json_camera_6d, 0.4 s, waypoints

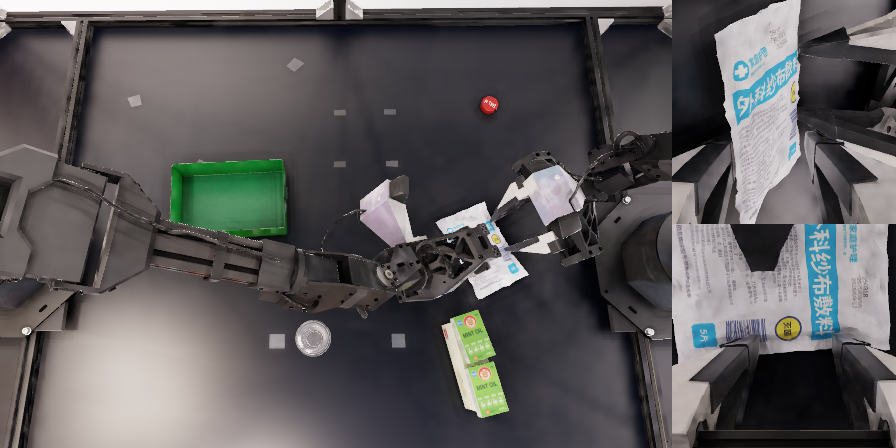R 244 11 697, -53 42 73, -36 -90 26, 41. L 193 43 677, 73 -13 67, 57 -44 -69, 35. Camera 693, -1 -27 -96
{"right": {"position": [0.244, 0.011, 0.697], "rotation": [-0.768, 0.124, -0.628, -0.356, -0.899, 0.257], "gripper": 0.041}, "left": {"position": [0.193, 0.043, 0.677], "rotation": [-0.387, -0.888, 0.249, 0.568, -0.442, -0.694], "gripper": 0.035}}

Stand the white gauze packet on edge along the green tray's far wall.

{"right": {"position": [0.242, 0.010, 0.697], "rotation": [-0.769, 0.124, -0.627, -0.355, -0.899, 0.258], "gripper": 0.040}, "left": {"position": [0.197, 0.032, 0.672], "rotation": [-0.393, -0.884, 0.254, 0.551, -0.448, -0.704], "gripper": 0.029}}
